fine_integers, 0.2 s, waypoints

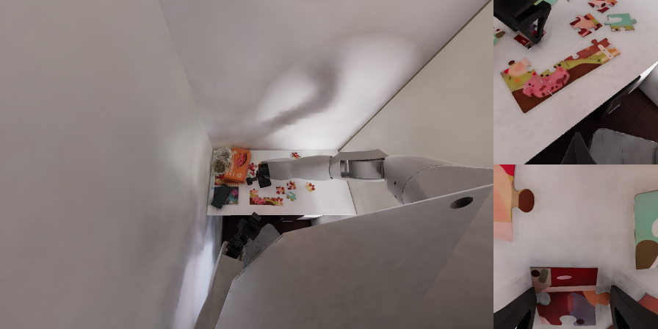R 390 -281 12, -2 0 -100, 92 -40 -2, 53. L 238 -92 136, 20 -75 -63, -97 -25 -1, 0. Base. Head -38 65. Camera 183 7 983, 35 -27 -90, -62 -79 0
38975,-28100,1241,-26128,-17185,218,5269,23765,-9207,13592,19278,-15001,9251,0,0,0,0,-6679,11298

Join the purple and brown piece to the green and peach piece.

38748,-28013,1277,-26087,-17040,339,6608,23761,-9202,13579,19286,-15007,9241,0,-1,1,5,-6679,11269
